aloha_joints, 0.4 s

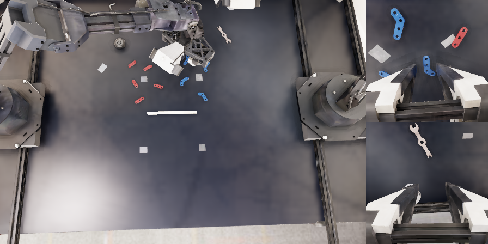R joints -46 15 9 2 63 -137, 297 -162 105, 0 7 -100, 0 100 7, 37. L joints 18 47 -27 0 70 146, 169 -49 14, 0 0 -100, 61 79 0, 27. Camera -232 -22 785, 25 -1 -97, -3 -100 0
[0.314, 0.822, -0.471, -0.003, 1.223, 2.542, 0.47, -0.809, 0.269, 0.152, 0.033, 1.101, -2.387, 0.63]

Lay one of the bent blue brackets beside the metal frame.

[0.312, 0.823, -0.456, -0.005, 1.208, 2.540, 0.43, -0.809, 0.269, 0.152, 0.034, 1.101, -2.387, 0.64]
